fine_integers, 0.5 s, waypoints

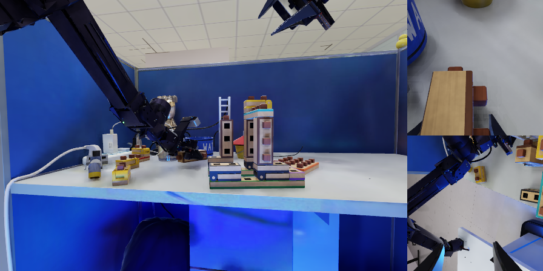R 328 -155 334, 20 76 -62, 5 -64 -76, 39. L 549 9 32, 57 -65 -50, -75 -66 1, 43. Camera -54 -23 124, 100 1 -4, 1 -100 -1
32777,-15502,33384,-22547,554,-2556,3900,54854,948,3228,22036,-9835,12606,4284

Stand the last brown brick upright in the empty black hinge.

32784,-15502,33411,-22546,541,-2548,3890,54945,946,4511,22000,-9790,12777,2940
